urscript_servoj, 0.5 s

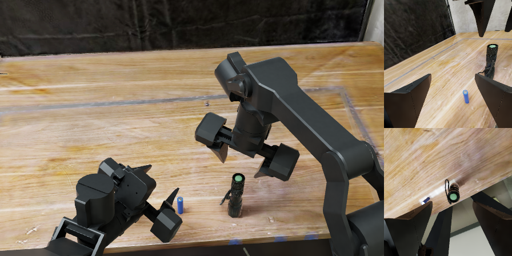R joints 18 106 101 -77 0 51, 358 -133 171, 14 4 -99, -53 -84 -11, 65. L joints -28 88 30 44 11 17, 355 25 145, 75 -61 -24, -66 -71 -24, 69. Camera -122 0 768, 70 -6 -71, -8 -100 0
servoj([0.3155, 1.8537, 1.7640, -1.3375, -0.0007, 0.8850]) # right
rq_move(63) # right
servoj([-0.4850, 1.5300, 0.5156, 0.7632, 0.1928, 0.3033]) # left
rq_move(49) # left

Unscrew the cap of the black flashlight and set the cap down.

servoj([0.3193, 1.8270, 1.7600, -1.3368, 0.0039, 0.8890]) # right
rq_move(47) # left
